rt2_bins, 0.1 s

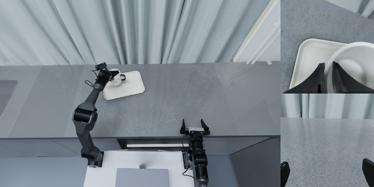R 185 -300 77, 99 -4 -13, -4 -100 6, 100. L 500 247 116, 62 14 -77, 38 -92 14, 11. Camera -168 -9 920, 55 3 -84, 2 -100 -2

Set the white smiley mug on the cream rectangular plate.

0 128 128 128 128 128 128 0 128 125 127 129 128 128 255
